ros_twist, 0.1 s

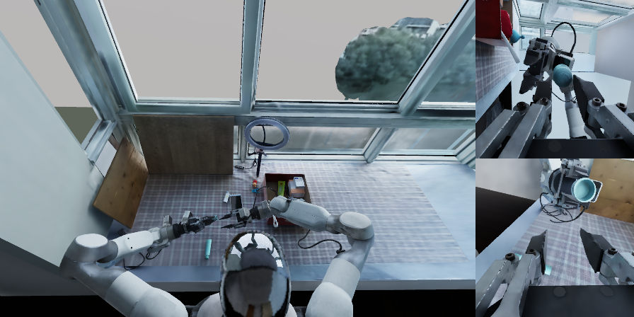R 414 97 181, -20 95 -23, 96 24 15, 38. L 417 134 222, 25 -95 19, 4 20 98, 23. Camera -58 46 1199, 66 -2 -75, 0 -100 3

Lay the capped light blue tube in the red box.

right_twist: {linear: {x: -0.064, y: 0.086, z: -0.131}, angular: {x: -0.73, y: -0.86, z: 0.37}}
right_gripper: {position: 0.039}
left_twist: {linear: {x: 0.054, y: 0.064, z: -0.021}, angular: {x: 0.26, y: -0.20, z: 0.11}}
left_gripper: {position: 0.000}
